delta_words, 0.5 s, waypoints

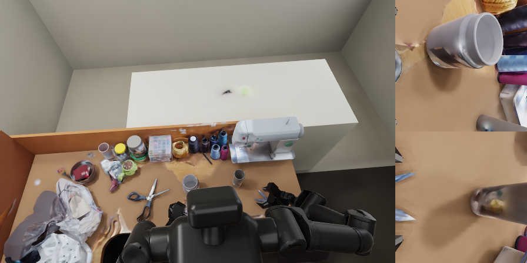R 323 1316 381, -58 74 34, 50 -1 87, 83. L -87 1249 301, 36 64 68, 88 0 -47, 106. Camera 1325, -2 85 53, 100 2 0

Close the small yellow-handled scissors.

R away 2 tipaway 0 close 2 L right 0 tipaway 0 open 1
